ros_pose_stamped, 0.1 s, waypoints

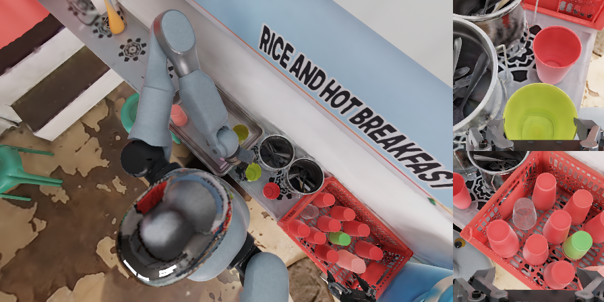R 162 -452 332, 33 23 -91, 55 -83 -1, 91. L 238 -18 137, 13 -44 -89, -96 -28 0, 78. Camera 67 -34 1142, 16 16 -98, 69 -73 -1
right_pose: {position: {x: 0.1617, y: -0.4520, z: 0.3325}, orientation: {x: -0.937, y: -0.281, z: -0.197, w: 0.062}}
right_gripper: {position: 0.0915}
left_pose: {position: {x: 0.2379, y: -0.0176, z: 0.1374}, orientation: {x: 0.778, y: -0.582, z: 0.189, w: 0.143}}
left_gripper: {position: 0.0777}

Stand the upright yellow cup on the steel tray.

right_pose: {position: {x: 0.1616, y: -0.4512, z: 0.3317}, orientation: {x: -0.937, y: -0.281, z: -0.196, w: 0.061}}
right_gripper: {position: 0.0923}
left_pose: {position: {x: 0.2371, y: -0.0195, z: 0.2270}, orientation: {x: 0.770, y: -0.591, z: 0.190, w: 0.146}}
left_gripper: {position: 0.0707}
